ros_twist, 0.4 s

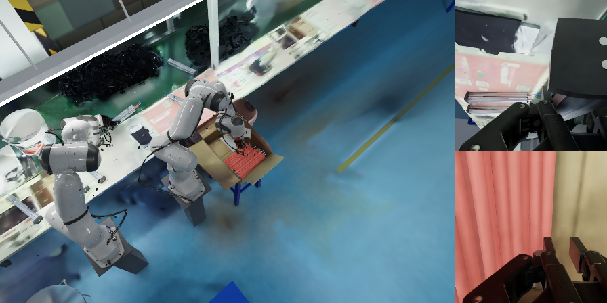R 22 -734 -157, 0 -8 -100, 100 2 0, 25. L 505 -170 136, 14 -70 -70, 98 19 0, 32. Camera -677 -28 1675, 34 -30 -89, -64 -76 1

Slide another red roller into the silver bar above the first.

right_twist: {linear: {x: -0.034, y: 0.045, z: -0.014}, angular: {x: 0.14, y: -0.02, z: -0.44}}
right_gripper: {position: 0.000}
left_twist: {linear: {x: 0.000, y: 0.000, z: 0.000}, angular: {x: 0.00, y: 0.00, z: 0.00}}
left_gripper: {position: 0.000}
